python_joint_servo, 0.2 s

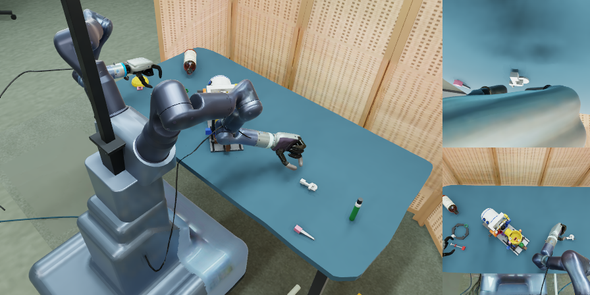R joints 73 -104 0 -71 21 82 -105, 438 -338 56, -13 -69 -71, 99 -3 -15, 25, tips -10 92 118, -27 114 147, -30 77 98, -43 78 81, -58 81 72. L joints -42 -83 44 -92 47 111 -10, 343 368 129, 37 -47 -80, 93 12 35, 55, tips -2 84 128, 14 127 150, 17 78 90, 32 83 76, 51 85 69. Camera -399 -758 994, 52 50 -69, 70 -71 1
right.servo_j([1.275, -1.824, -0.003, -1.237, 0.369, 1.433, -1.830])
right.gripper.move(0.025)
right.move_thumb(-0.010, 0.092, 0.118)
right.move_index(-0.027, 0.114, 0.147)
right.move_middle(-0.030, 0.077, 0.098)
right.move_ring(-0.043, 0.078, 0.081)
right.move_little(-0.058, 0.081, 0.072)
left.servo_j([-0.728, -1.457, 0.764, -1.612, 0.821, 1.931, -0.179])
left.gripper.move(0.055)
left.move_thumb(-0.002, 0.084, 0.128)
left.move_index(0.014, 0.127, 0.150)
left.move_middle(0.017, 0.078, 0.090)
left.move_ring(0.032, 0.083, 0.076)
left.move_little(0.051, 0.085, 0.069)

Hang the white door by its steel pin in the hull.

right.servo_j([1.261, -1.879, -0.017, -1.151, 0.375, 1.426, -1.850])
right.gripper.move(0.030)
right.move_index(-0.027, 0.113, 0.147)
left.servo_j([-0.720, -1.443, 0.747, -1.618, 0.834, 1.912, -0.159])
left.gripper.move(0.060)
left.move_index(0.015, 0.127, 0.150)
